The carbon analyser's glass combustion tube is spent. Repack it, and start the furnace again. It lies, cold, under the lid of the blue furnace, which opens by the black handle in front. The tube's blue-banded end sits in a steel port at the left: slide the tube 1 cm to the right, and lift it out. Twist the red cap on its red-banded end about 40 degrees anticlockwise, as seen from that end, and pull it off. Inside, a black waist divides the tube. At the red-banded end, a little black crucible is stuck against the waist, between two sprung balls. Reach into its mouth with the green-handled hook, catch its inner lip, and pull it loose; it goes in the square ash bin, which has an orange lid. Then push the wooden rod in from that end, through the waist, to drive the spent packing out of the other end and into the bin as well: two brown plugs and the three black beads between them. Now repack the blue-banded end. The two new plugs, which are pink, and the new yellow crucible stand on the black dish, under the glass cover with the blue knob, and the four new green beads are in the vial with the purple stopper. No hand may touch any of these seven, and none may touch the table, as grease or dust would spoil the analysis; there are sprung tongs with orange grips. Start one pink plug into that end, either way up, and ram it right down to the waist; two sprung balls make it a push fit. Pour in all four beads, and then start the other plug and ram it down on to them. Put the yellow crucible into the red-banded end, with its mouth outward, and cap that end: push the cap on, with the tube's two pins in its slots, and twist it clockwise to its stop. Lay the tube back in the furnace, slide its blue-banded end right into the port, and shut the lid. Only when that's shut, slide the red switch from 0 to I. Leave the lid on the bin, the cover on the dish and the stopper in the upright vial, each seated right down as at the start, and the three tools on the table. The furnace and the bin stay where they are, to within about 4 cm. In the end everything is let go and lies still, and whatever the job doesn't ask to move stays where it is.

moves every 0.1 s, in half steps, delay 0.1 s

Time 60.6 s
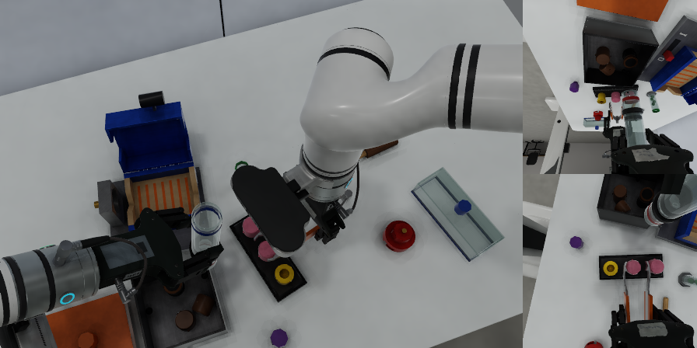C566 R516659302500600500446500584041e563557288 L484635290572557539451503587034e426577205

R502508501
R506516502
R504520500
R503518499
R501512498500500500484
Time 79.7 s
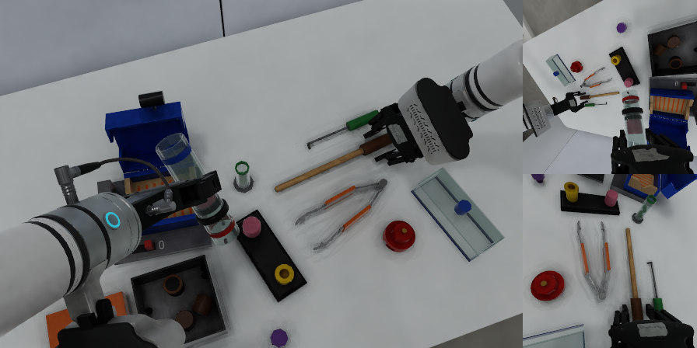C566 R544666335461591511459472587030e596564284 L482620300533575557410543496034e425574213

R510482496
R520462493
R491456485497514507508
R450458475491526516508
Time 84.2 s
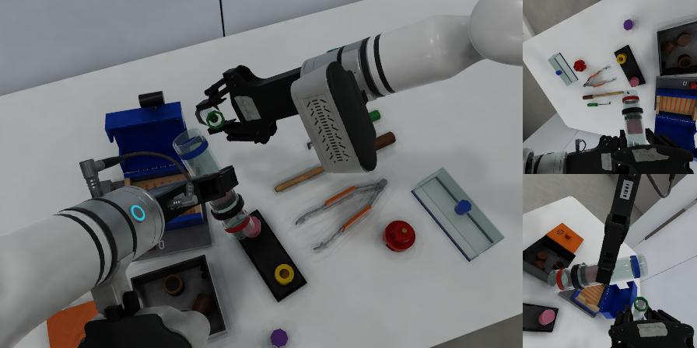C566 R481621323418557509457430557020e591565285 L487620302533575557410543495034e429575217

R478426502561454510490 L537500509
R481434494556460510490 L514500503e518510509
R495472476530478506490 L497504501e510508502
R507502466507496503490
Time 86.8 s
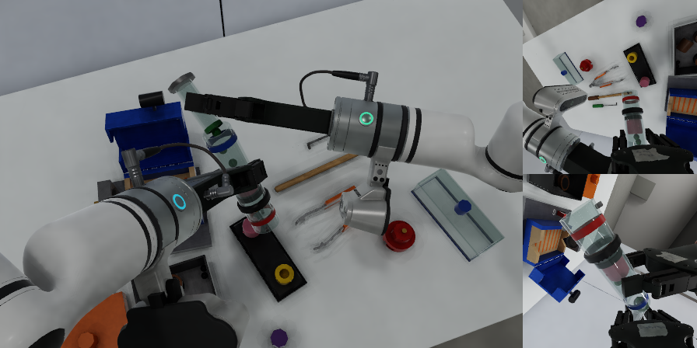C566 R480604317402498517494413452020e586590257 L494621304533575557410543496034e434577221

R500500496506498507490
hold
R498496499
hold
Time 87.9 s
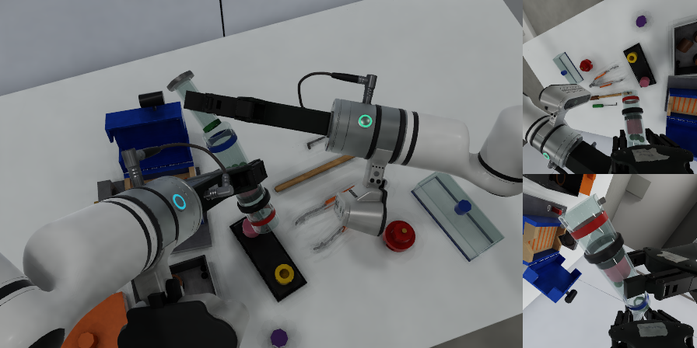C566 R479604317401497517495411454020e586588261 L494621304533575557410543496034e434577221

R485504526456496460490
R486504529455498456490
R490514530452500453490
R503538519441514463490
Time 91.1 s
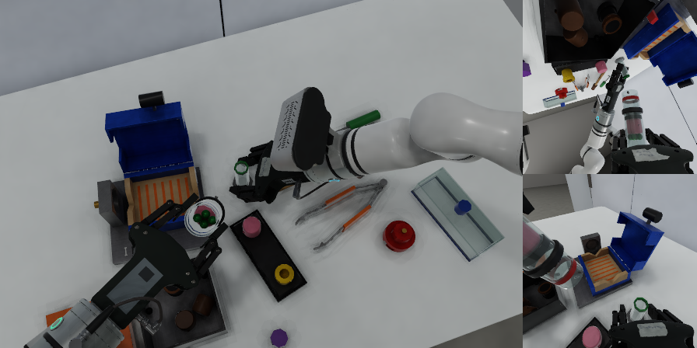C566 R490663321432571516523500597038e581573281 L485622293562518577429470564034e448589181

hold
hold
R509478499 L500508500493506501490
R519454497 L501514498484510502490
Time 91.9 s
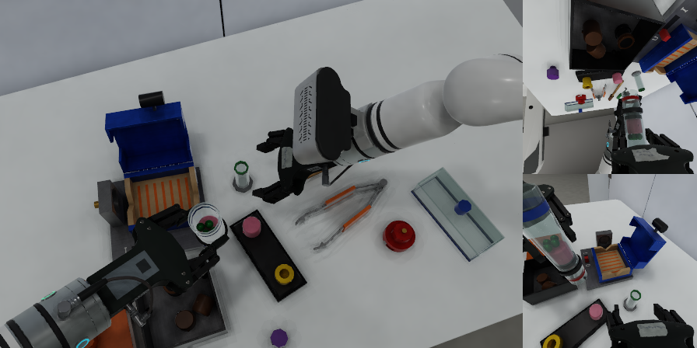C566 R500653318440580508500490600059e587556290 L485629291570539560440488579034e433582189

R587516477515438448500 L491530494464520515490
R591516478511452446500 L492520499478514513490
R592520475509464445500e454476507 L496512498489506506490
R590524474509476445500e453494498 L497504501
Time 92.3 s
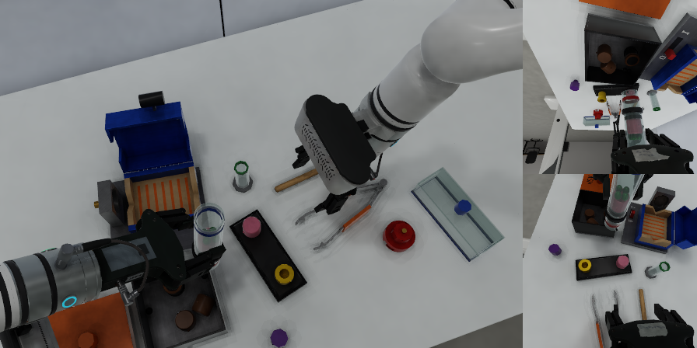C566 R519656314473596498455489589060e579546294 L485634290572557540450503587034e423574204

R561518473506482459500
R542512481503488471500
R525508493502494486500
R508504497e501512498
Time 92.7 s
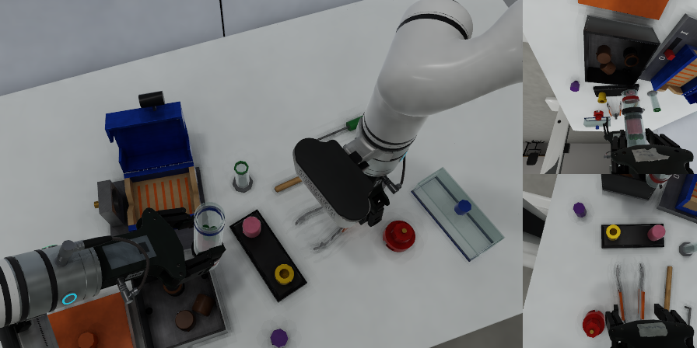C566 R531659310499600500445499583060e572545294 L485635290572557539451503587034e423573205

Re505512498
R498500495
R497500497
hold
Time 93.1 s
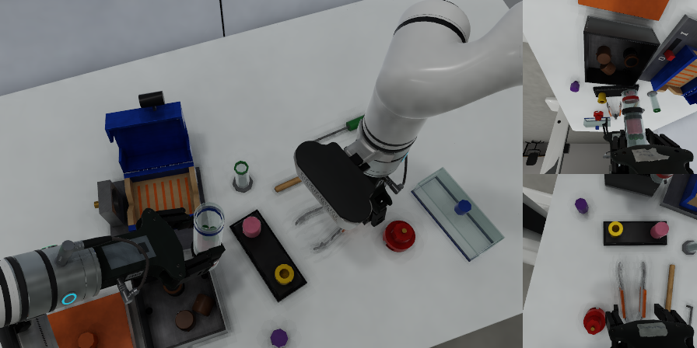C566 R532660310500600501444500583060e572547293 L484635290572557539451503587034e423573205

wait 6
R500514500
R500530500
R501538498
R503538499e500546485
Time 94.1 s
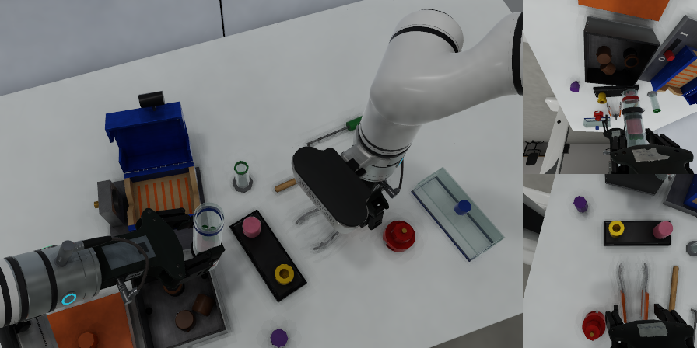C566 R531663310500600500444500583060e571549292 L484635290572557539451503587034e423573205

R501528498e503540486
R498518495
R498506499500502500478
R502502501500502500478
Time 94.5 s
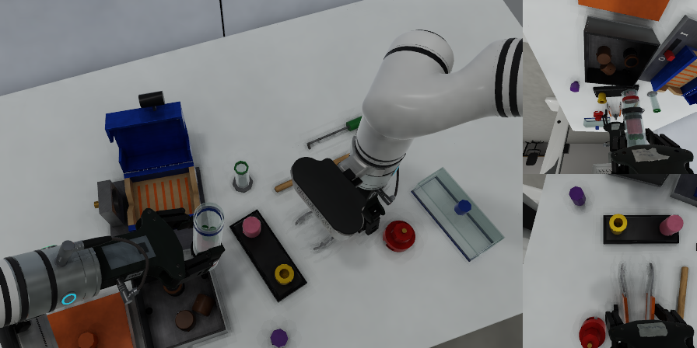C566 R532668309500600500444500583056e571555290 L484635290572557539451503587034e423573205

R500500500500500500486
hold
hold
hold
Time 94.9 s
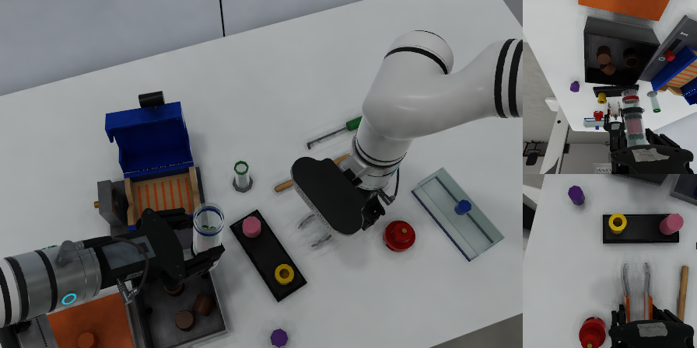C566 R532668310500600500444500583040e571555291 L484635290572557539451503587034e423573205

hold
R498474499
R498446499
R448448494499520502500
R400466485499542502500e424500484
R395486481499536502500
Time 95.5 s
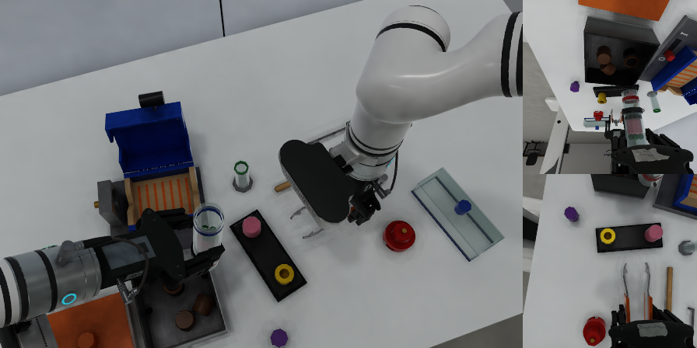C566 R526660309501600500454500589040e569551291 L484635290572557539451503587034e423573205

R426498485500526500500
R467502495501516498500
R488500497
hold
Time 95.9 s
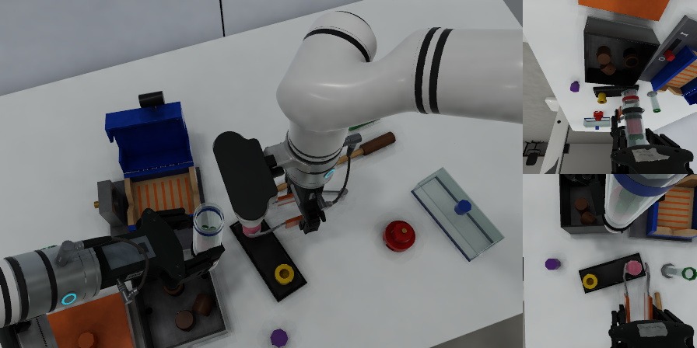C566 R513659306500600500469500595040e556553287 L484635290572557539451503587034e423573205

hold
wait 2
R500508500
R502518501
R502522501
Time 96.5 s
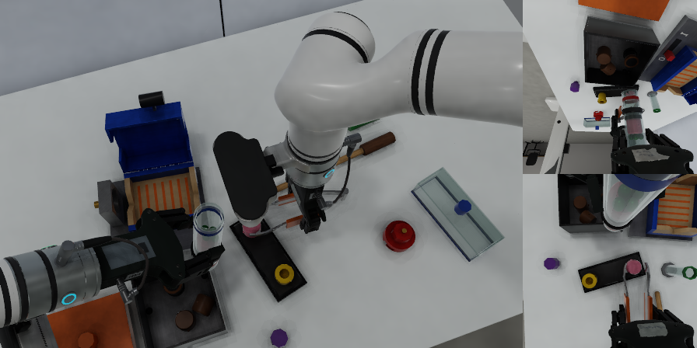C566 R513660307501600500469500595040e555554286 L484635290572557539451503587034e423573205

R502520501
R502512501501500498484
R500506500501500498484
R500502500500498500489
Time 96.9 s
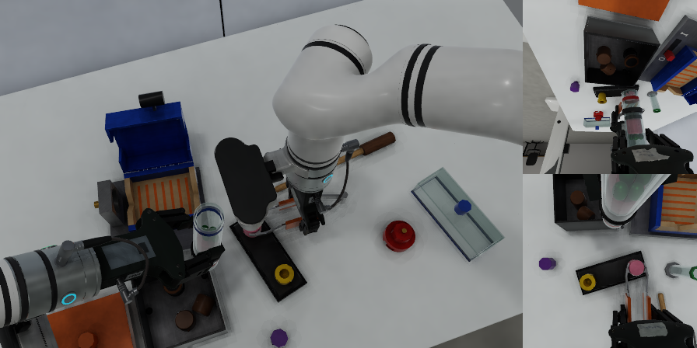C566 R513663307501600500470500595036e554556285 L484635290572557539451503587034e423573205

R502500501500500500489
R502500501500500500489
hold
hold
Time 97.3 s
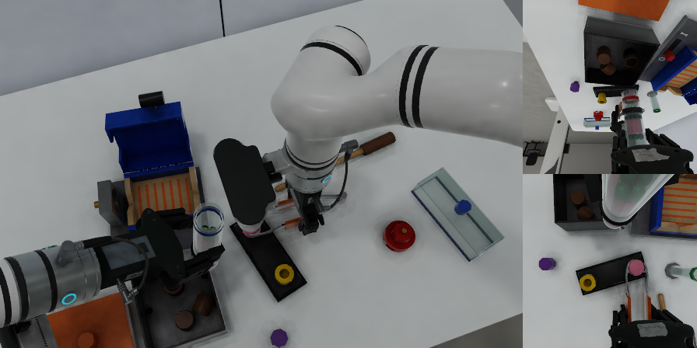C566 R513663307501600500469500595036e554555285 L484635290572557539451503587034e423573205

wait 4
R500484500
R502468501
R509436499498500504490
R515412495496500505490
R519396495495500507490
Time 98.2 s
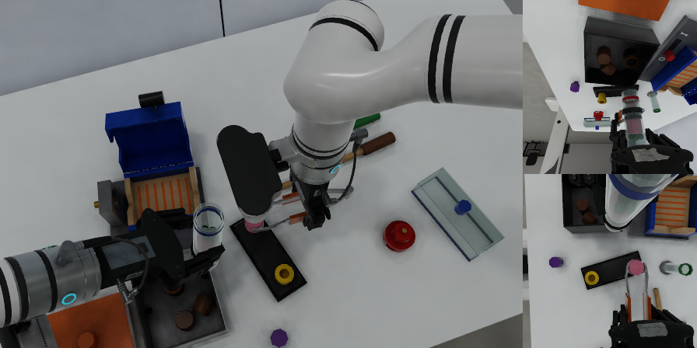C566 R515654306500600499470501595036e559549289 L484635290572557539451503587034e423573205

R518390492495500507490
R509388489495498507490
R499388487495500507490
R469400476496500509490
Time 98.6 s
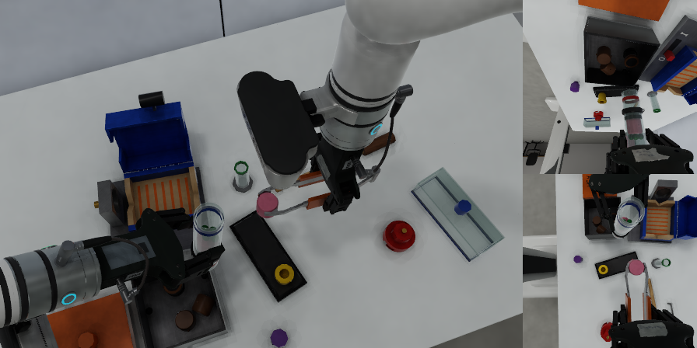C566 R518633304496600495470504595036e570537295 L484635290572557539451503587034e423573205

R446412469496500509490
R446440469494500509490
R460462482496500505490
R480484490
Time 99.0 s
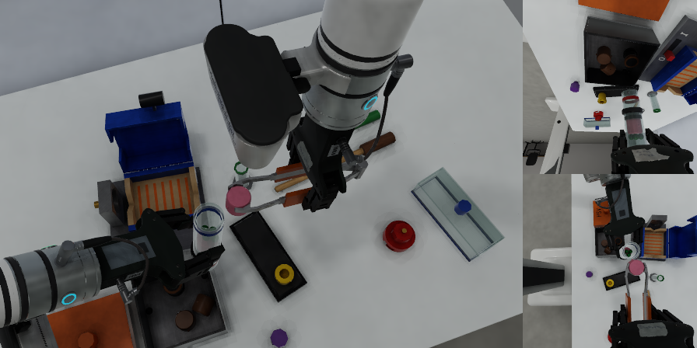C566 R510618299491599492471505595036e569529295 L484635290572557539451503587034e423573205

R488494493
hold
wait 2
R486500497
R479502494
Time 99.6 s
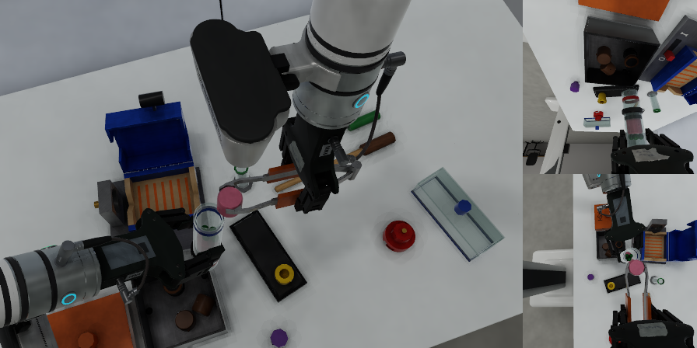C566 R508616298491599491470506595036e567528294 L484635290572557539451503587034e423573205

R473502493498500499490
R473504493
R483508495
R496512498
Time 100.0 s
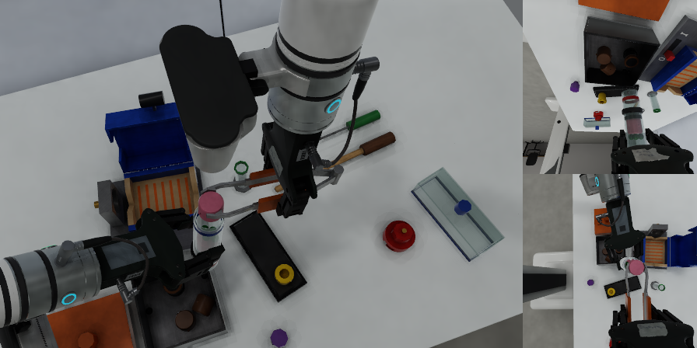C566 R503617296491599490471507595036e562529293 L484635290572557539451503587034e423573205

R499516502
R500522500
R498522499
R498520499
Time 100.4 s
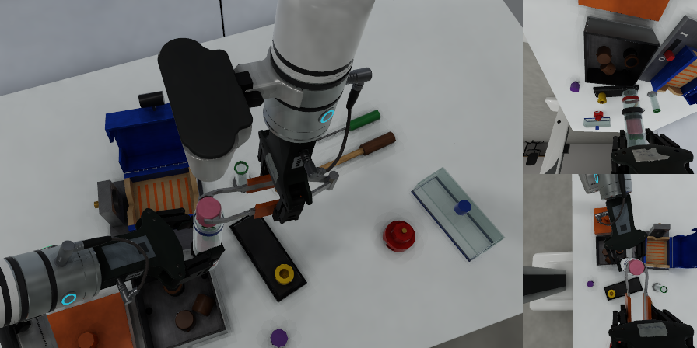C566 R502620296491599490471507595036e561531293 L484635290572557539451503587034e423573205

R498510499500500500514
R500504500500500500506
hold
hold
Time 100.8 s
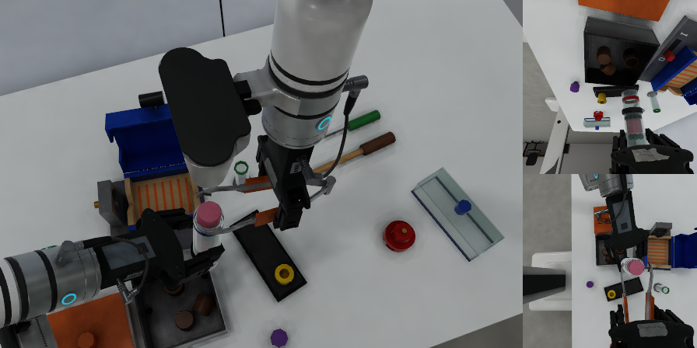C566 R502622296491599490471507595045e561532293 L484635290572557539451503587034e423573205

hold
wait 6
R504486502
R507472503
R543484517500498500495
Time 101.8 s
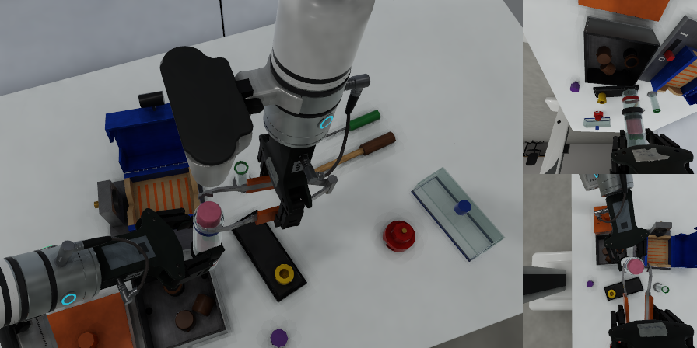C566 R503621296491599490470507595043e562532293 L484635290572557539451503587034e423573205

R578506527500498500495
R586548533503494497500
R574576530508484497500
R561594525509480495500
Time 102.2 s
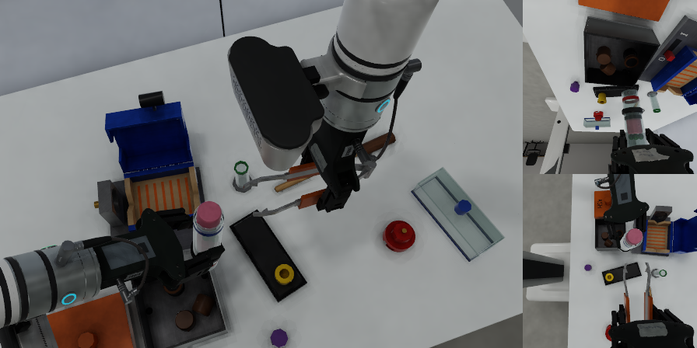C566 R516626302492599492465505594040e572533295 L484635290572557539451503587034e423573205

R552602525509480493500
R545606522507478492500 L501500503491496507490
R545606522507478492500 L502502505483492515490
R538600518507484494500 L506500511475490529490
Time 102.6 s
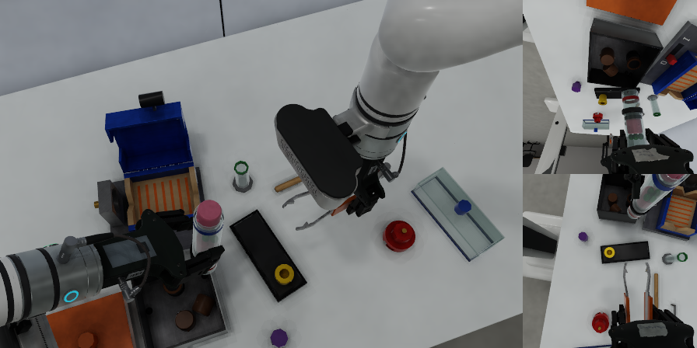C566 R527646307498600498450501587040e575543294 L484636290569562538447507585034e422571208

R530594512505488493500 L508504512465486538490
R515578506502494496500 L513496516469488544490
R504564502 L511498515469486546490
R502538501 L510498513477490536490
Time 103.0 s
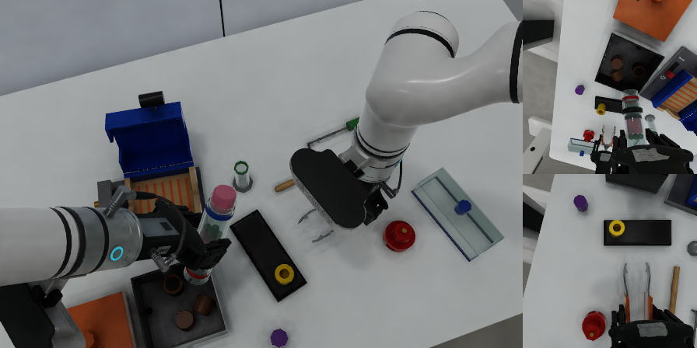C566 R531664310501600501443500582040e573554291 L485637291545585526432514572034e420559224

R501520498 L510498513485494526490
R499508502502502501520 L504500506492498514490
R500504500500500500520 L503498503
R500500500500500500513
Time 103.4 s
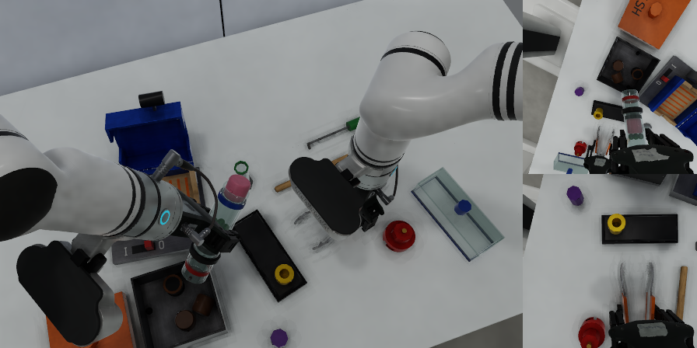C566 R531668310501600501444500583053e571557290 L487637293531593519427510568034e427553238

hold
hold
hold
hold
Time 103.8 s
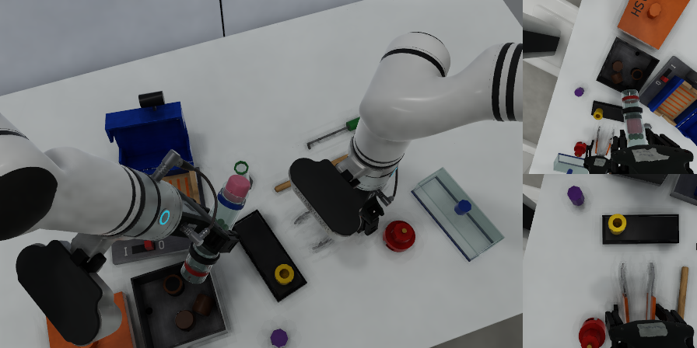C566 R531668310501600501444500583060e571556290 L486637293531593519427510568034e427553238

R499480502
R497462501
R504438510500502504470
R511424520502502512470
R533460557507506525481
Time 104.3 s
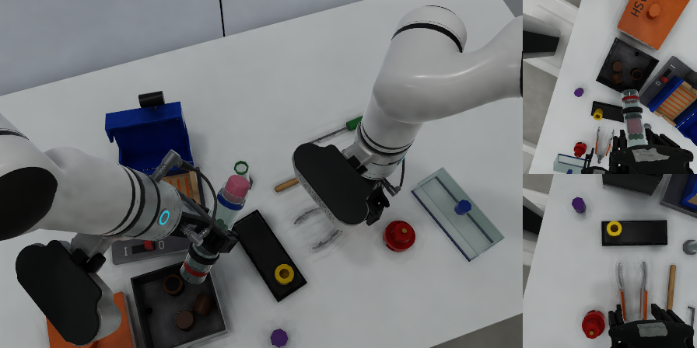C566 R532659311499600501445498583042e577552292 L486637293531593519428510568034e427553238

R549504582509510536500
R566522592508516540500
R559520593507518542500
R547516571505516530500
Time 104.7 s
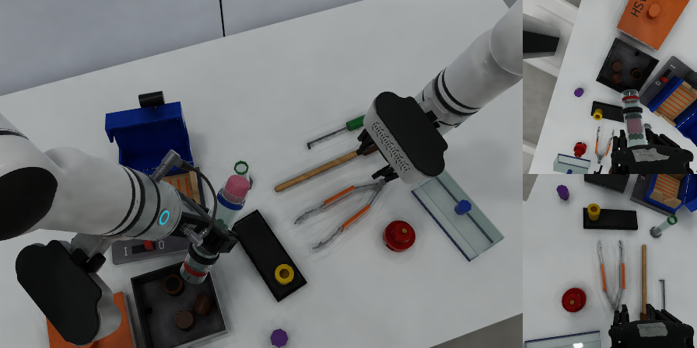C566 R541658327473596507450480584031e596553290 L486637293530593519428510568034e427553238

R533514546503514520500
R506508517500506511500
R504504506499506502500
R494500498
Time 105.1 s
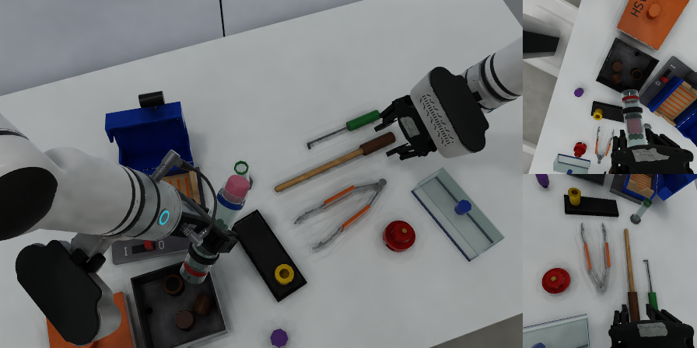C566 R547661335463592512459472587031e601558286 L486637293530593519428510568034e427553238

hold
hold
hold
R492518503
R482538508500498500500
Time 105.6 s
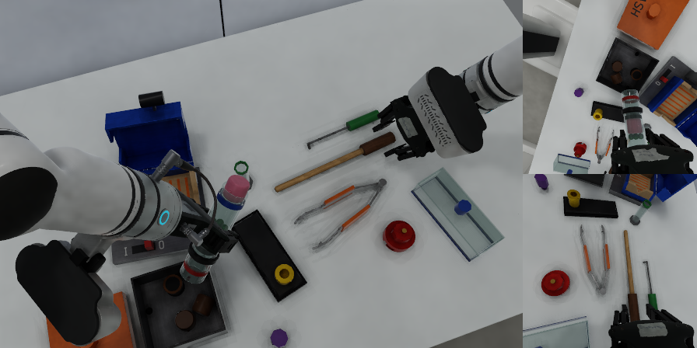C566 R546661335463592512459472587031e600559286 L486637293530593519428510568034e427553238

R479534504
R487522501
R496510500499500502477
R496502500499500502477
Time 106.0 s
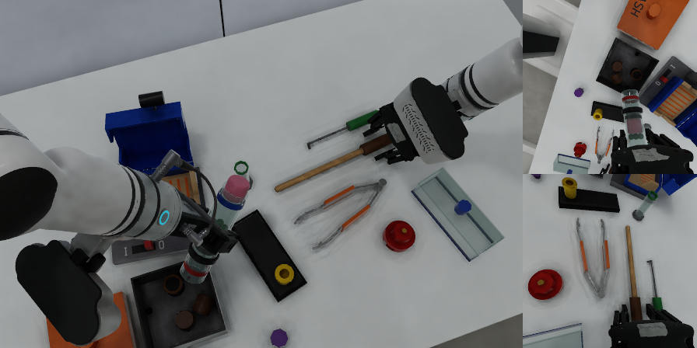C566 R544667336463592512458472586026e594563286 L486637293530593519428510568034e427553238

R496498498499502502487
R494498498499500502490
R500500500500500500490
R500500500498500499490
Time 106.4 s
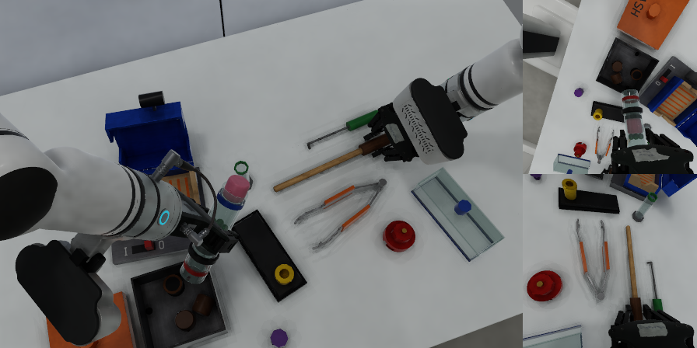C566 R543667336462592512459472587019e594563286 L486637293530593519428510568034e427553238

R503482499
R508464501
R516428504505498498490
R516400504508494497490
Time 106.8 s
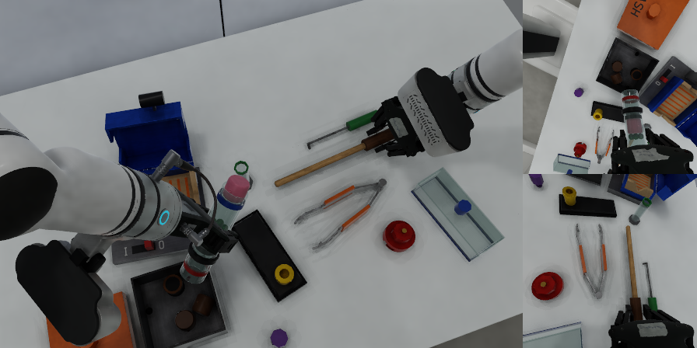C566 R544661336462592511460473587019e598559286 L486637293530593519428510568034e427553238

R492386503519482497490
R477386499528476496490
R454386492535468495490
R452390491538466492490
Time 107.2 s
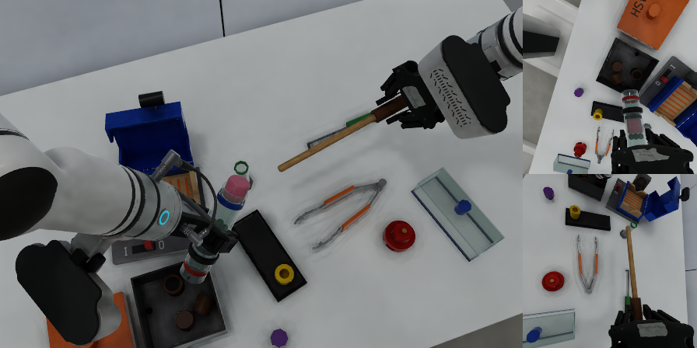C566 R542639337463590521450462578019e609544287 L486637293530593519428510568034e427553238

R446392489541466489490
R450394490540468486490
R446394489539466483490
R448392494539470483490
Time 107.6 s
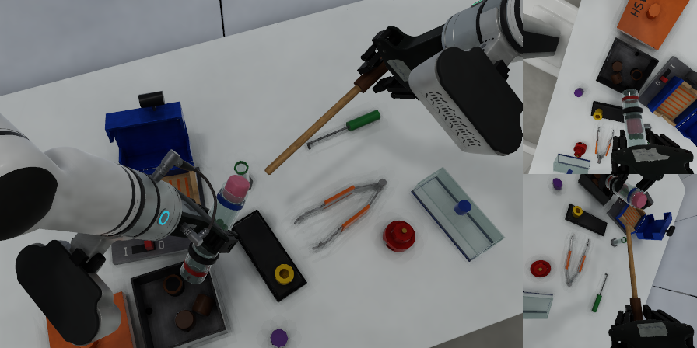C566 R531617336464585538432448551019e609528289 L486637293530593519428510568034e427553238

R445390493540472482490
R447390493541472480490
R443402486539472479490
R441412480537476478490
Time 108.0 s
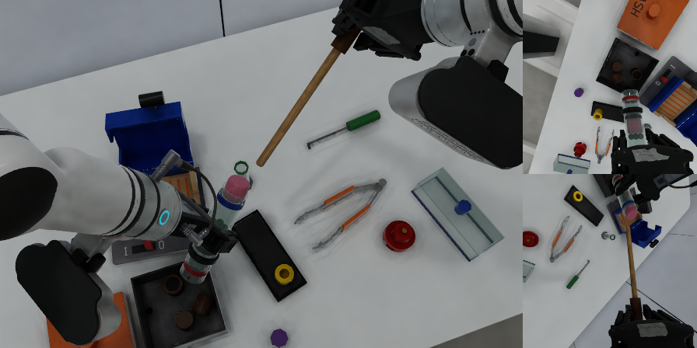C566 R520595334466577553417448521019e600518291 L486637293530593519428510568034e427553238

R453466472521484485490
R468512472507494494490
R492522484
R497506497
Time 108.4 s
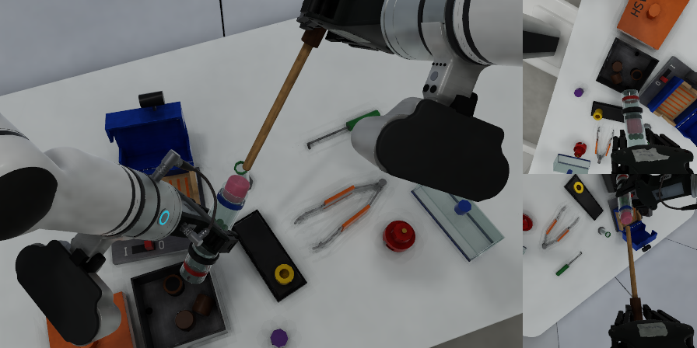C566 R512590329467573560412453508019e589515293 L486637293530593519428510568034e427553238

R502498505
R501500503
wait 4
R497508497
R493516491501500503490
R489520485
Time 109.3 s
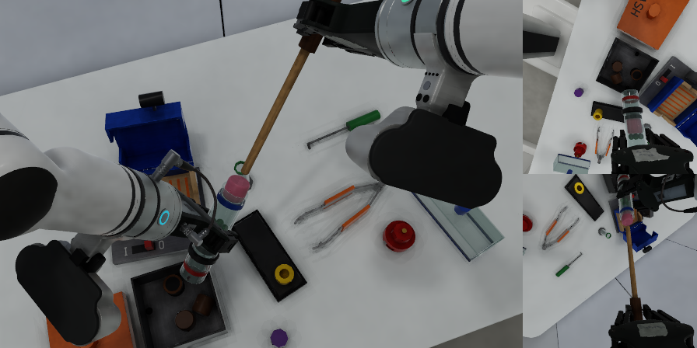C566 R512591329467572560412453508019e588516294 L486637293530593519428510568034e427553238

R490522481
R487524480
R482530471 L503498503
R485528474 L503498503
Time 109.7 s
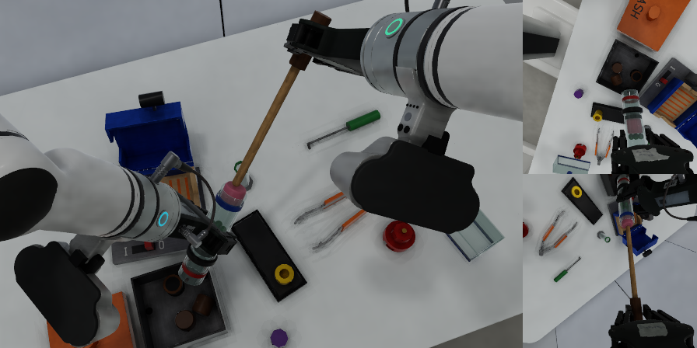C566 R509595326467572561412452508019e584520295 L486637292530594518427510568034e427553238

R488520482
R493516486
R492512488
R493510491
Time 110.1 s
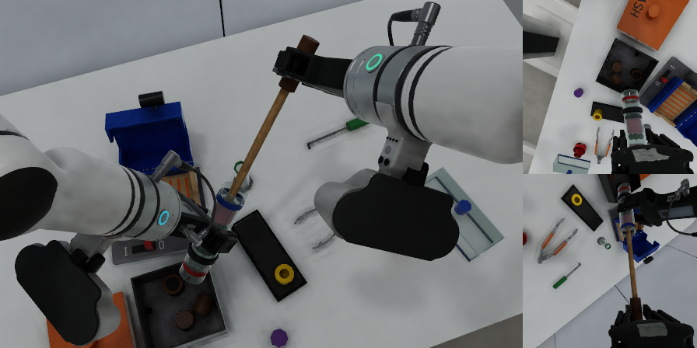C566 R507599322466572560412453508019e580523295 L486637293530593519427510568034e427553238

R494508493
R498504495
R500504496
R500502496
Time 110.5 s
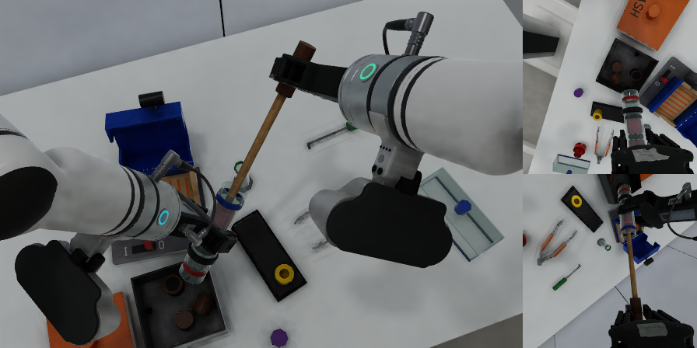C566 R507600322466572561412453508019e579524295 L486637293530593519427510568034e427553238

R498502495
R498502495
R500502496
R500502496
R499502497
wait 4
R509486510
R519470523
R541448549498504504490
R556434570498508506490 L497502497
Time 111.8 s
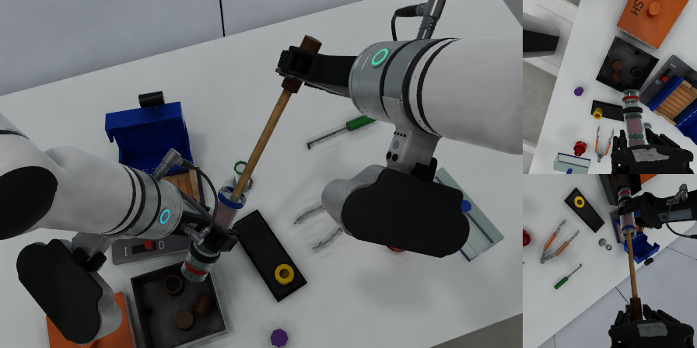C566 R509597323466574558412453507019e584521295 L487637293531593519428510568034e427553238

R567496564483520515490 L497502497
R569564543467530523490
R576608526458532519490
R572610525459532520490
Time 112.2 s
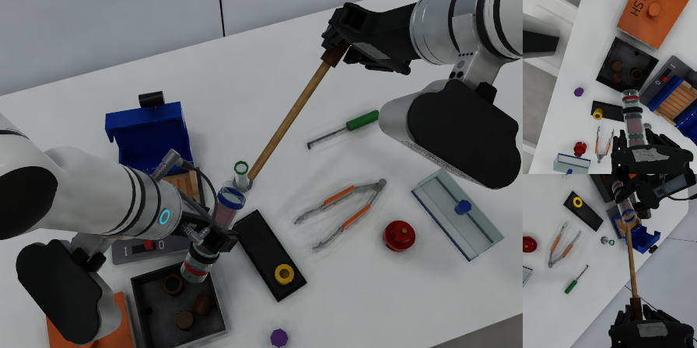C566 R521602331464579549420447527019e601521291 L486637293531593519428510568034e426553237

R570612524458534518490 L498498499509514499490
R573616523457536515490 L497496497517528500490
R569612526459536511490 L491492494534552501490
R573614523458536509490 L492488493549576501490
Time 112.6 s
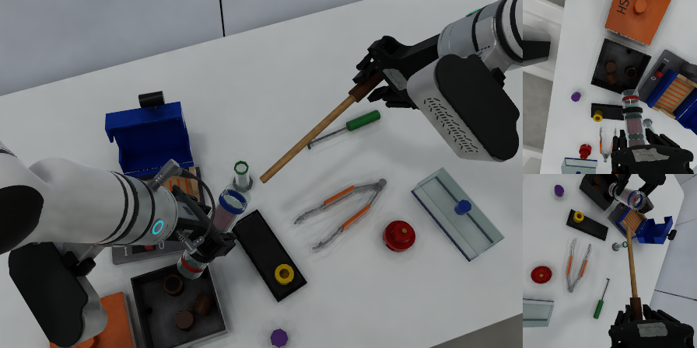C566 R533625334461587530437451560019e609532289 L486636293534591523441502581034e424554234

R563614519460536508490 L487486488557578504490
R560614516462534504490 L487484490561576505490
R538608507471524501490 L487484490565574509490
R519604501483516500490 L485486494565564511490
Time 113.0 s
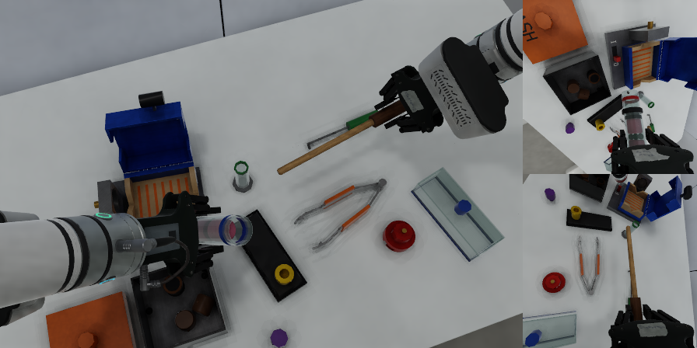C566 R543647337461591515454467583019e606548288 L485633291548580535500460592034e416556219

R507562494492508499490 L490492494537534504490
R500550494496504498490 L489492495540534508490
R492558499 L491488496557548514490
R493544495 L491494496540528508490
